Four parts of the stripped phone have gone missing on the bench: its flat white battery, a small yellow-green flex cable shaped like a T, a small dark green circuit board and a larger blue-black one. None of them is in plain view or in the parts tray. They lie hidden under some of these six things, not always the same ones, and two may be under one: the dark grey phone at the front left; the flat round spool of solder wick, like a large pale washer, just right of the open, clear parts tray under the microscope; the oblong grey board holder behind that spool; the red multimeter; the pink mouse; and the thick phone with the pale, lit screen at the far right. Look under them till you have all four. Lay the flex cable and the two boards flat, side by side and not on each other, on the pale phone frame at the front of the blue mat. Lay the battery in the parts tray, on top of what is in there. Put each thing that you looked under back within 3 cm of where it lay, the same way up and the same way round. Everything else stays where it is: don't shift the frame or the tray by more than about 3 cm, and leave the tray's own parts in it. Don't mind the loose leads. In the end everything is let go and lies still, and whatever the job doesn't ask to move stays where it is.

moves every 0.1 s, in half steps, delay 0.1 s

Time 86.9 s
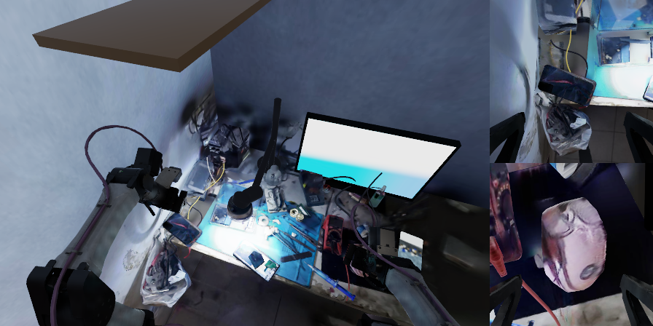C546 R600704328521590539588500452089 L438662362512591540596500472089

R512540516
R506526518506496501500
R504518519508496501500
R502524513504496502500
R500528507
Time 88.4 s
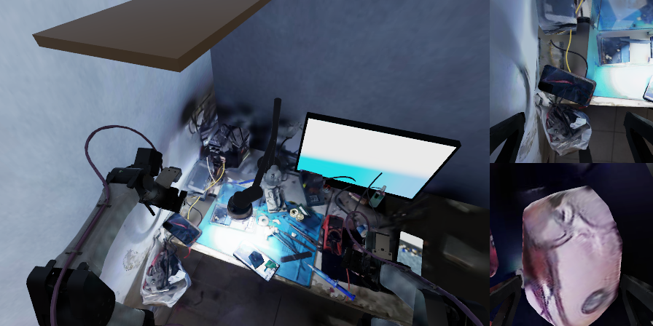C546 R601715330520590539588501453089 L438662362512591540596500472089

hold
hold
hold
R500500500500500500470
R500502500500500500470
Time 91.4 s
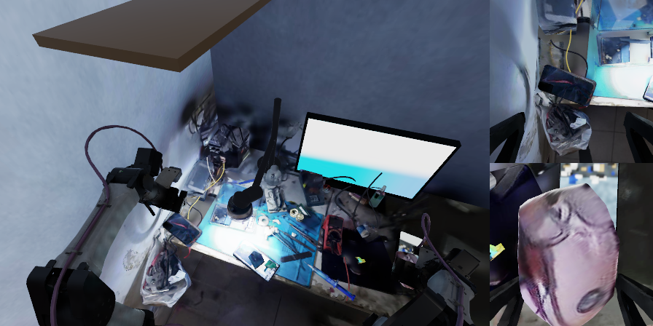C546 R629700316519590539588502453081 L438662362512591540596500472089

hold
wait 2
R526502481499514498490
R550502460499528498490
R579504438499544498490
R594506432499552498490
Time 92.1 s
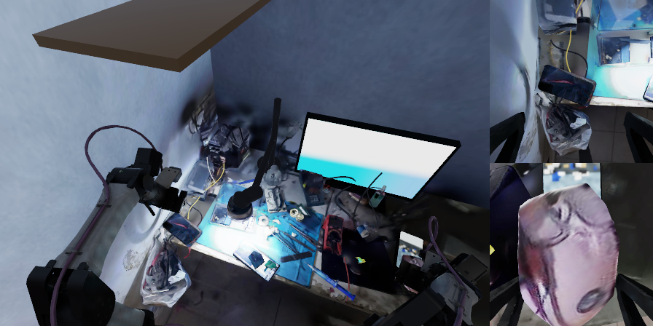C546 R633700311522590537583502445081 L438662362512591540596500472089

R593510437500550497490
R587514442499546496490
R564530462498532494490
R545544476498522494490
R528550491498512494490
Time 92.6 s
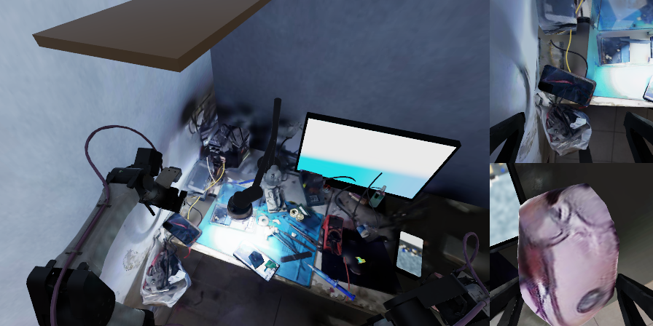C546 R648703300531590530565503424081 L438662362512591540596500472089

R516556491498508497490
R508554491496506498490
R508546491498504497490
R507532492496504495490
R505522494496504495490
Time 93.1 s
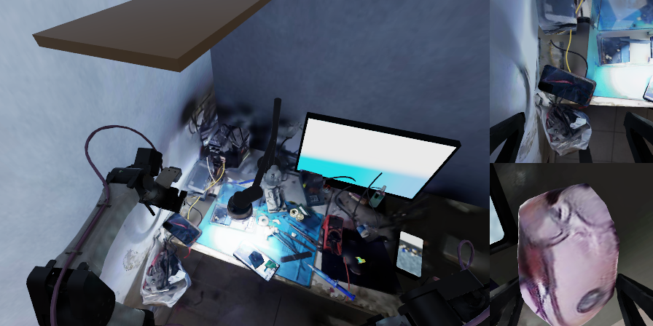C546 R650711300532590530563503422081 L438662362512591540596500472089

R504516495
R500516493
R497518492
R494518492495502504490
R494516495495502504490
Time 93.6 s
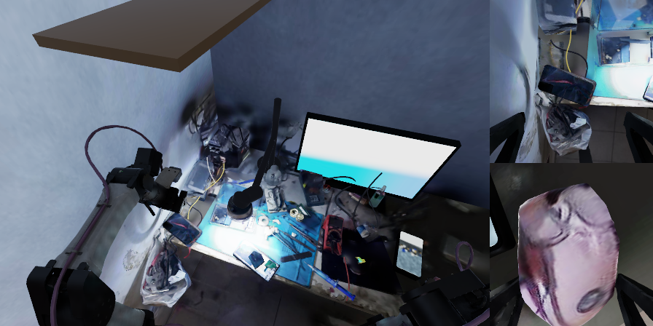C546 R651712300535589529562502422081 L438662362512591540596500472089

R496510495
R498504497
hold
hold
hold
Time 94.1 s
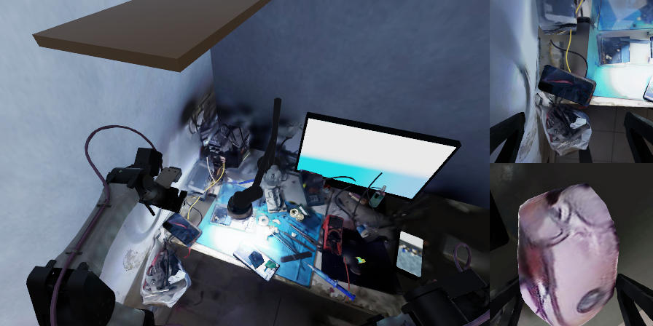C546 R650714299534590527561501421081 L438662362512591540596500472089

R498508501
R496514501
R494518499
R497514500
R503506500502500499514
R506502501500500497510
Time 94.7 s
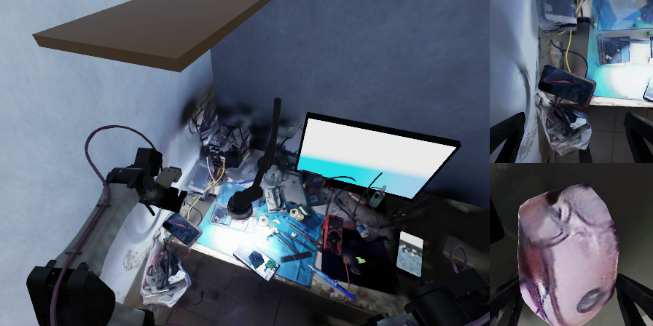C546 R649716298533590527561501421081 L438662362512591540596500472089

R504500502500500497509
hold
R497504500
R494506499
R494506499
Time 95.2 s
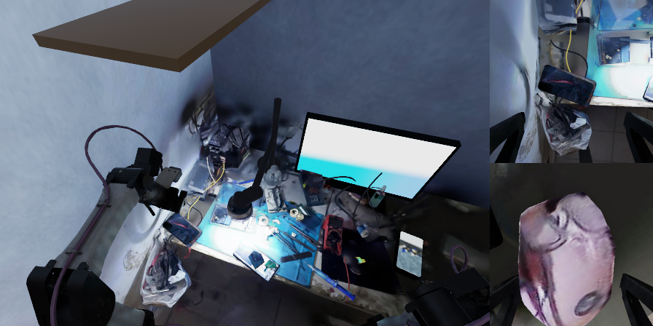C546 R651716299535590527561500421089 L438662362512591540596500472089

R496504498
hold
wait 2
R498462501
R498424501
R492400509500492500500
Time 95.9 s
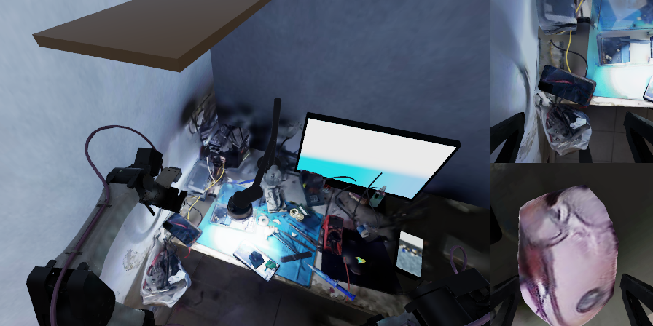C546 R649716298533590527561501421089 L438662362512591540596500472089

R488394517502486499500
R438442541499460506500
R394482562496436511500
R367508583492418513492
R361520585492414513492
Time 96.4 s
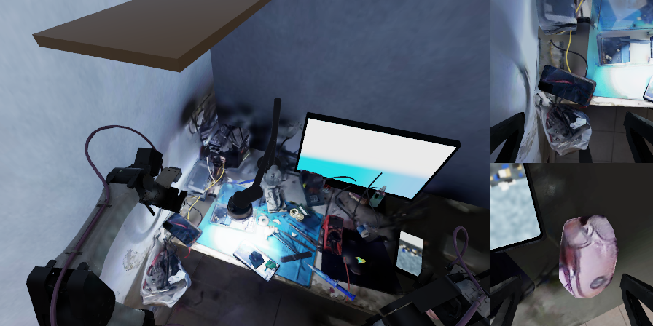C546 R643702306530590532575499434088 L438662362512591540596500472089

R368522581491414512476
R375522577492416509480
R381520575492418506470
R382524573489420506480
R400520557491432504489
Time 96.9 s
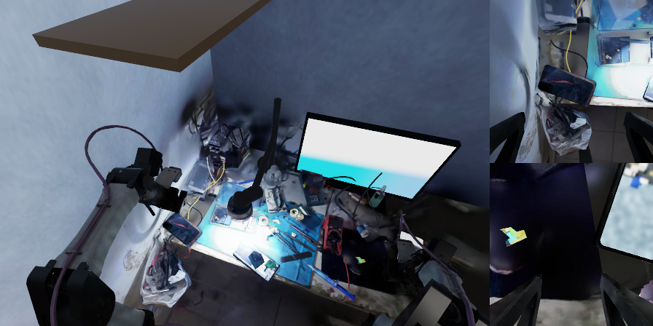C546 R618706323506593536599500485048 L438662362512591540596500472089

R424512549494446502500
R464496535500468500500
R489488526504482499500
R500484517506492498500
R501486514506494498500
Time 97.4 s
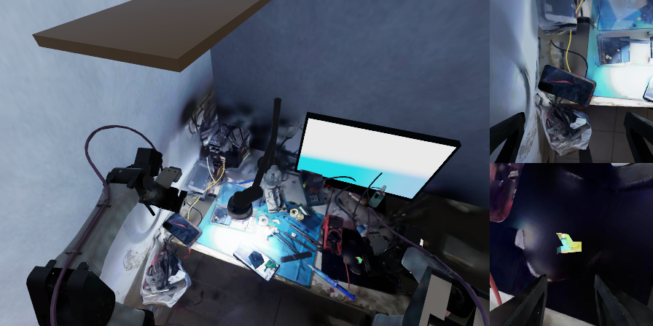C546 R606710329494595530599502512042 L438662362512591540596500472089

R501486514504496499500
R501486512504496499500
R501488512504496499500
R496492505
R494496502
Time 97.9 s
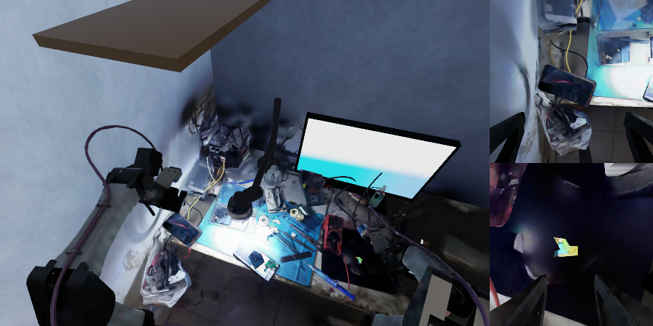C546 R606709330495595531599501513042 L438662362512591540596500472089

R496496501
R498496501
hold
hold
hold
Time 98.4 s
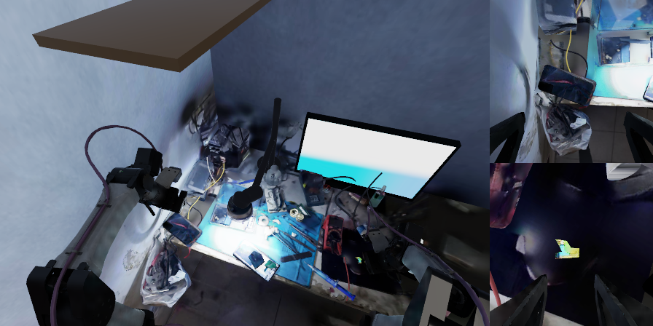C546 R606709331495595532599501514042 L438662362512591540596500472089

hold
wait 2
R491518514
R481536532
R482550529
R493556518
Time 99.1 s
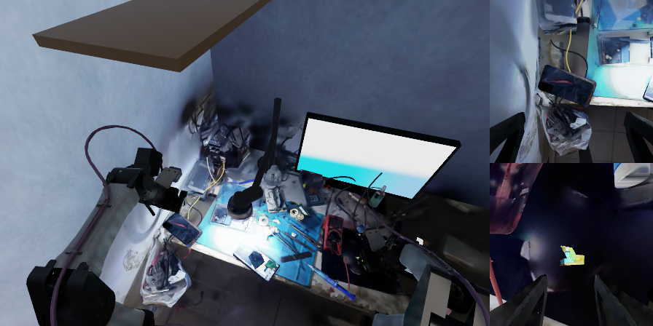C546 R604710333493594532599502517042 L438662362512591540596500472089

R505550504500506497500
R506546498
R505536496
R504526495
R502520493
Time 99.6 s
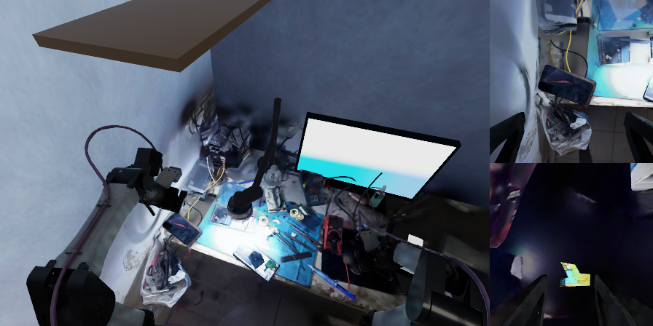C546 R603716336493594533599502517042 L438662362512591540596500472089

R502518489496504498500
R500520487494504499500
R499520486493504500500
R500518487493504500500
R501512492
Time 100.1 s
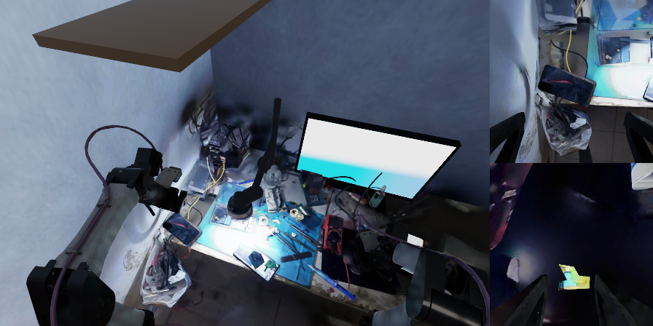C546 R603718335493594533599502516042 L438662362512591540596500472089

R501506494
R501506494
R500506493
R498506494
R498504494
R498504494
R498504494
R498504494
R498506494
R498504494
R498506494497500500495
R498508494497500500495
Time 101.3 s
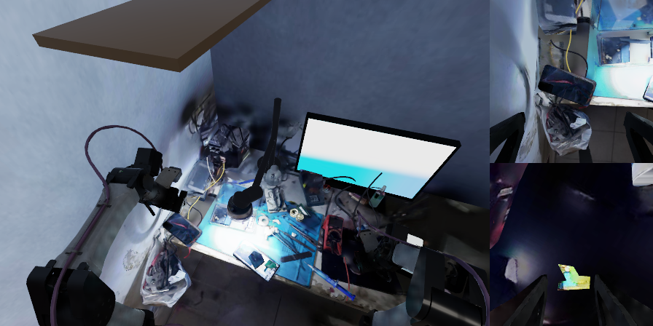C546 R604718335494594533599501515041 L438662362512591540596500472089

R498508494498500501495
R497508492497498502495
R497508492496498501495
R496508491496498501495
R496506491496500501495
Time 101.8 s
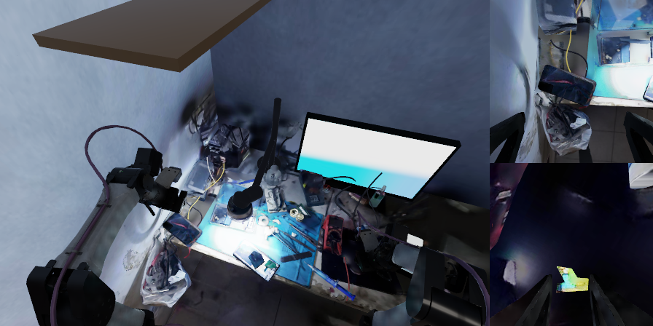C546 R604718336494594534599501515033 L438662362512591540596500472089

R497508490496500501495
R497508490496500501495
R497508490496500501495
R497506490496500501495
R497506490496500501495
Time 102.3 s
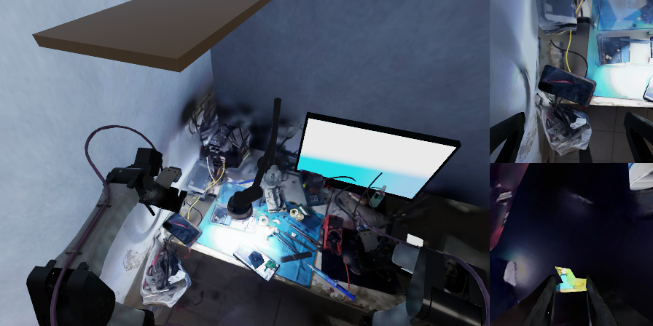C546 R604718336494594534599501515027 L438662362512591540596500472089

R497508490496500501508
R497508490
R497506490
R497470490
R496434488
R464412475
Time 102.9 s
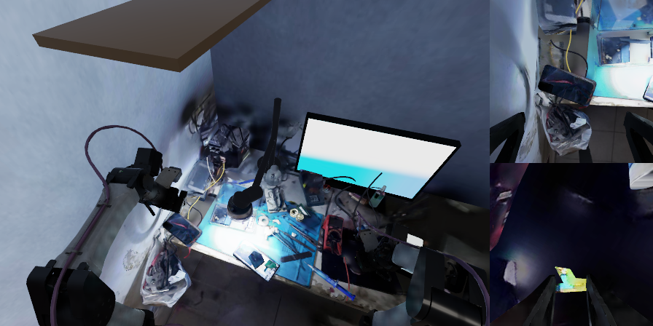C546 R603718335494594533599501515027 L438662362512591540596500472090

R431396472
R385422454
R357456433498504504500
R343492421492512506500
R348502427492518506500
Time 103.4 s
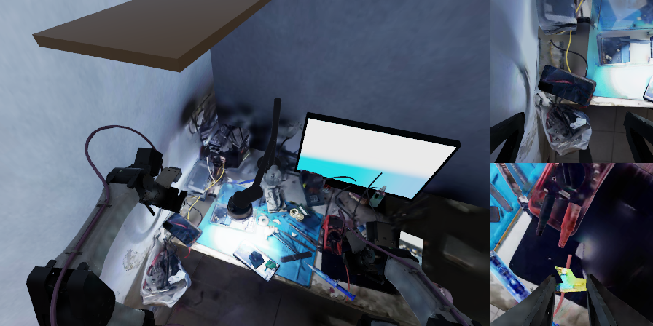C546 R583704328493594534597499523027 L438662362512591540596500472090

R355502447495528504500
R360500463501534502500
R356498481505538504500
R347490503512538506500
R328480524518538514500
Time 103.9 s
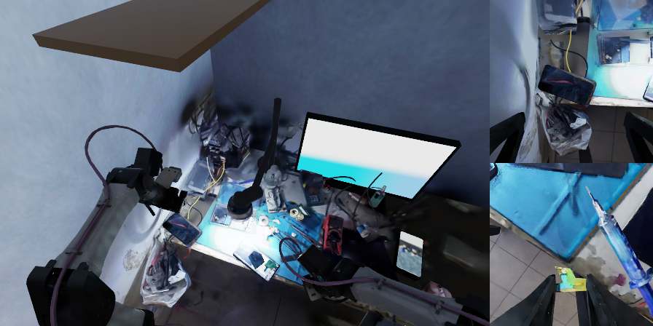C546 R551710311498597523596495527027 L438662362512591540596500472090

R315474534520532517500
R341476535517528520500
R370478530515522516500
R427476522512518513500
R460476517509512508500
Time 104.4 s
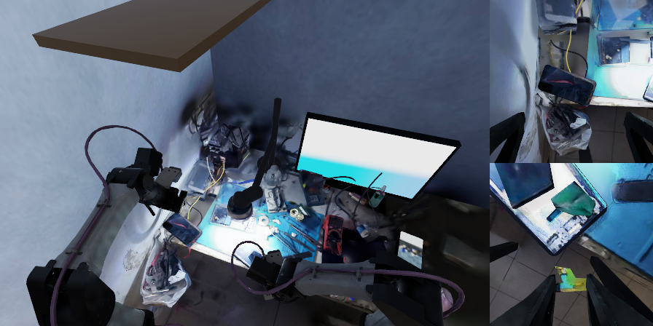C546 R522712313498596529599497516027 L438662362512591540596500472090

R482474516508508507500
R486476515508506507500
R485476514506504505500
R485476514506502505500
R487478512505500506500
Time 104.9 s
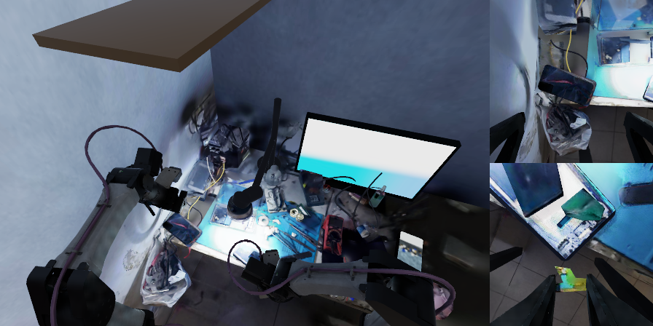C546 R520711314498595530599498512027 L438662362512591540596500472090

R493484508
R500490503
R498490501
R498492501
R498496501
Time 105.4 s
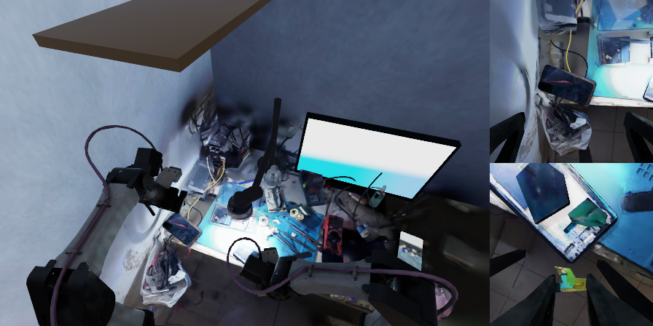C546 R518709315496595532599500512027 L438662362512591540596500472090

hold
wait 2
R495510524
R490518547
R488528554
R485540546499500498500
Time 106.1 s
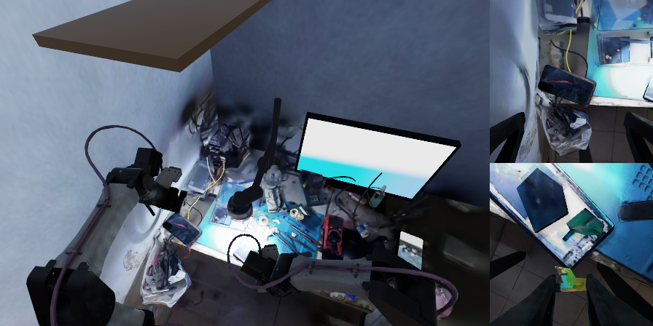C546 R518709319496594533599500511027 L438662362512591540596500472090

R485542524
R486540511
R489530506
R492524503
R497522500
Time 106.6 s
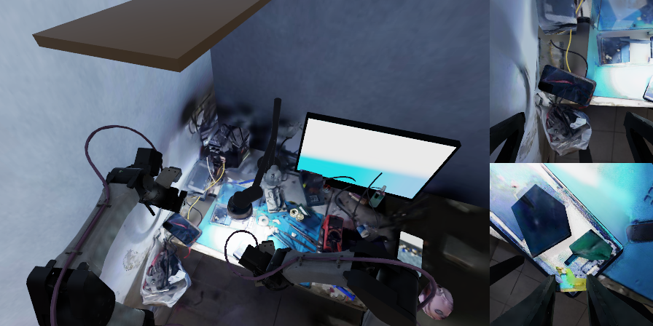C546 R517713323497594533599500512027 L438662362512591540596500472090

R500522497
R503522498
R505522496
R505518496
R504512495
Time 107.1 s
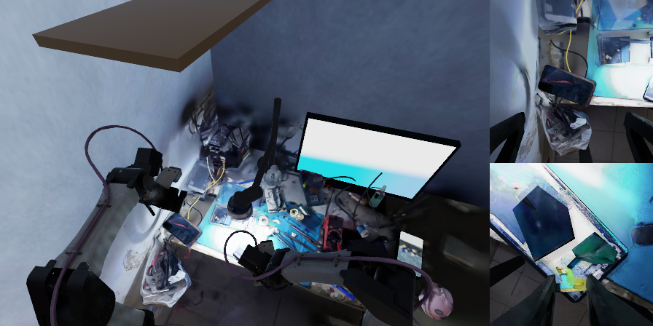C546 R516715324496594534599500512027 L438662362512591540596500472090

R504508495
R501506494
R500504497
hold
hold
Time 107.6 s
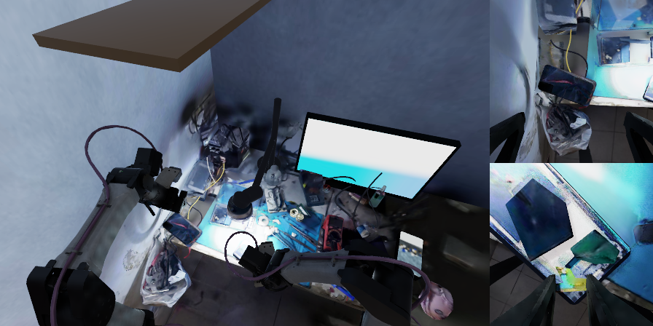C546 R516716323497595532599500512027 L438662362512591540596500472090

hold
R500498500500500500514
R500496500500500500510
hold
hold
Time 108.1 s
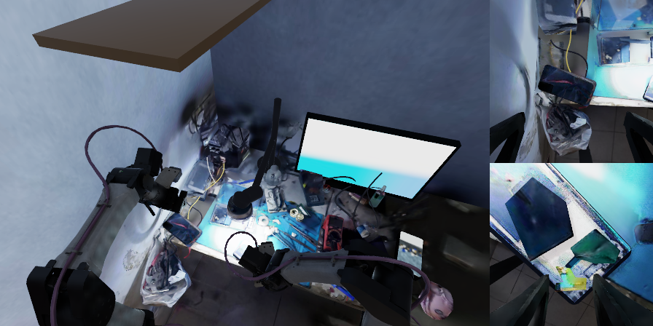C546 R516716323496595532599500512038 L438662362512591540596500472090

hold
R498496501
R498496501
R498496501
R498496501
R498496501
R498496501
R498496501
R498496501
R498496501
R498496501
R501468502
R504440499
R548428491503512500500
R587430482504520502500
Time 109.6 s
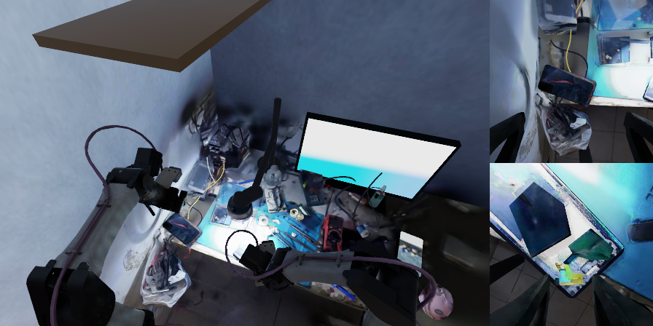C546 R517712323496594532599501511038 L438662362512591540596500472090

R639460468502530496509
R670488460500538490509
R677502459502542489516
R675502463504542489511
R672498466506542491516
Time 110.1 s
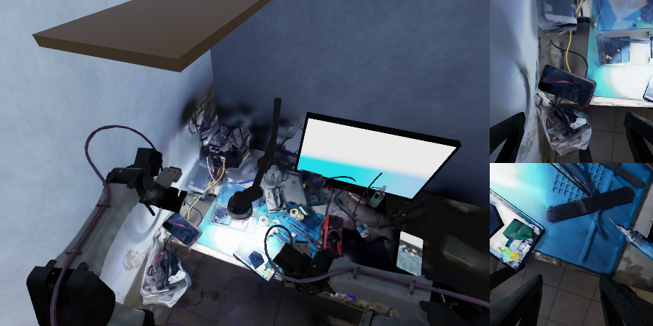C546 R542703318498594535600505492054 L438662362512591540596500472090

R671498464504540489511
R671500461502538486517
R672502456498534484511
R670504450495530484516
R664508445491524484511
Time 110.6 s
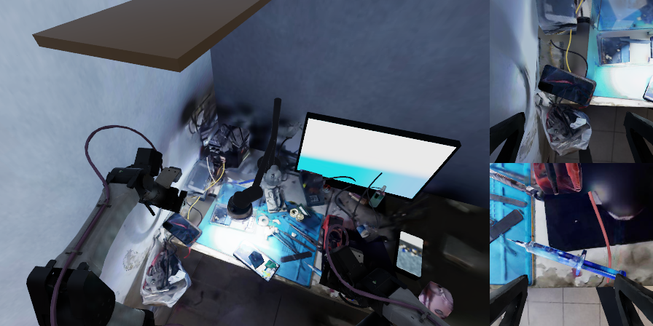C546 R577700314511590542591508459080 L438662362512591540596500472090

R650510443489516488507
R636512448487506492500
R627508462492496496500
R624502482500490497500
R636494498506490495500
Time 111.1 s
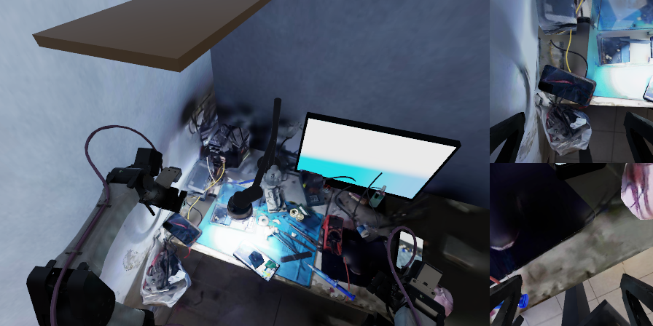C546 R612702300529592528569501427089 L438662362512591540596500472090

R654478509512494489500
R667472512514502482500
R670476507512508479500
R628496507511506482500
R590510510510504483500
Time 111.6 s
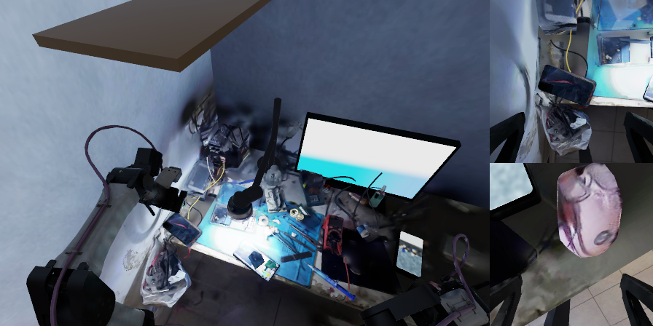C546 R639703295528593524561502421089 L438662362512591540596500472090

R548510514508498487500
R526504515506498491500
R514500512506498495500
R506502511
R502504509
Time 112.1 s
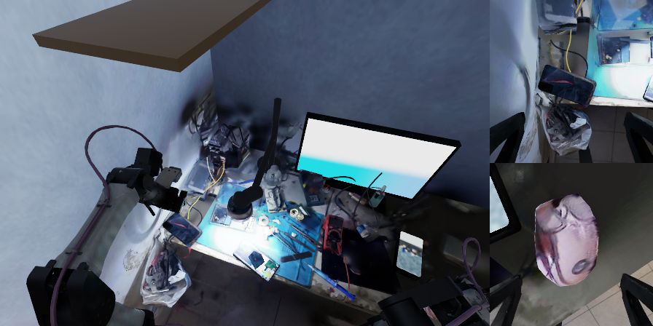C546 R647704296534590525560500420089 L438662362512591540596500472090

R502504509
R500506507
R499506506
R497504502
hold
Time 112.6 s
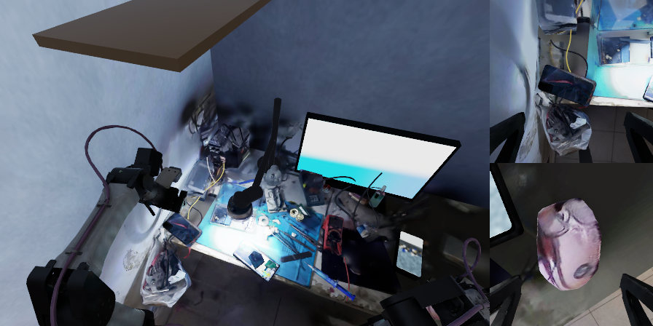C546 R648704297534590528561501421089 L438662362512591540596500472090

hold
hold
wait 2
R509522508
R520544517
R520550517
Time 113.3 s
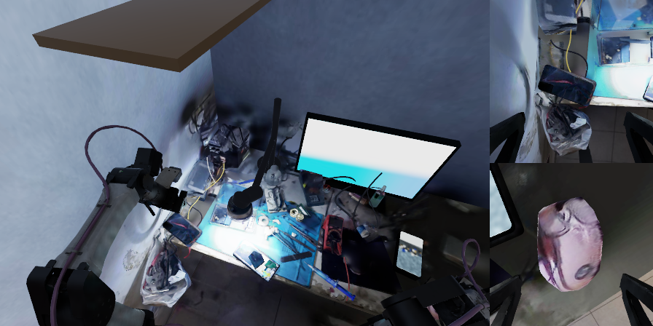C546 R648706297533590528561502421089 L438662362512591540596500472090

R518542514
R519524508500502493500
R518520507498502491500
R512522506498502494500
R510524503
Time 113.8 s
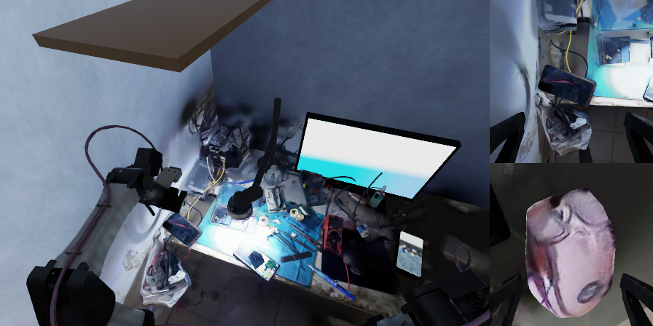C546 R649715299532590528561503421089 L438662362512591540596500472090

R508516501
R510508500
R509502498
R506502498
R503504498
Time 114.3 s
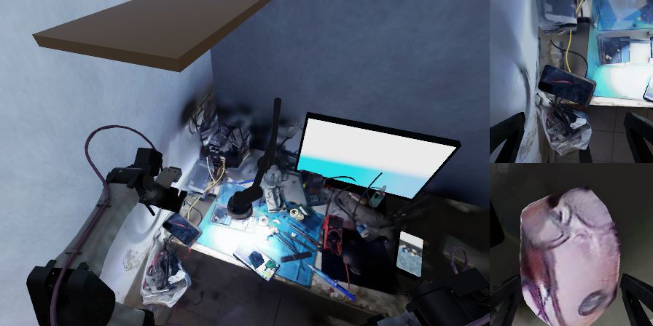C546 R650717299533590529561503421089 L438662362512591540596500472090

R502504499
R502504499
hold
hold
hold
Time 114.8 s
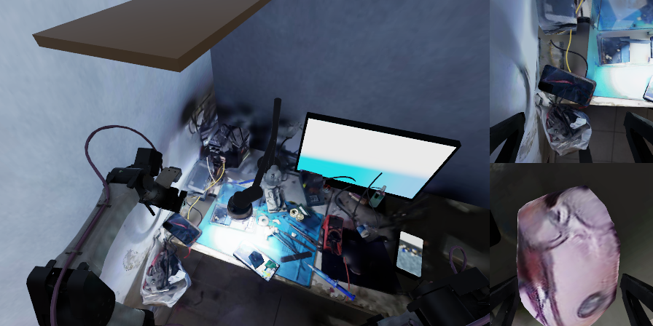C546 R650717299534590527560501420089 L438662362512591540596500472090

hold
hold
R501500502502500499470
R501502502502500499470
R500502500500500500479
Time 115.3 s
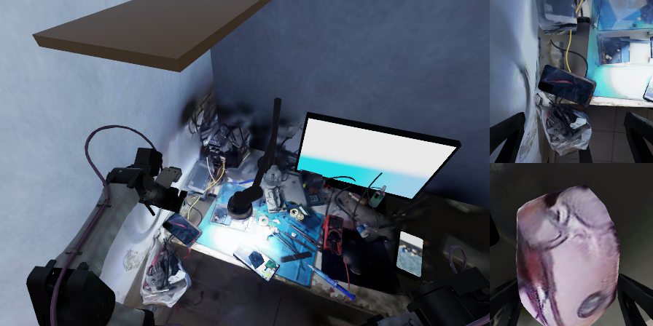C546 R650717299534590527560501420082 L438662362512591540596500472090

R498502501500500500479
R497502500500498500479
hold
R497462500
R497424500
R492390506
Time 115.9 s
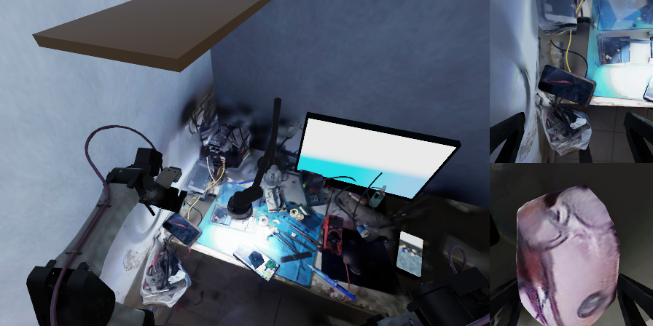C546 R649716299533591526560501420081 L438662362512591540596500472090

R492370513502496496490
R439406538501484502490
R388448557497476510490
R350492573497468512490
R340518573496470511490
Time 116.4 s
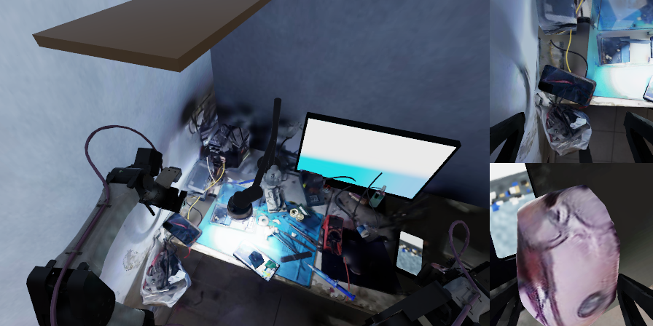C546 R642697308535588533570499428081 L438662362512591540596500472090

R349532566494474509490
R365530567496478505490
R396522558498488501490
R416518555502494499490
R443516548505500496490
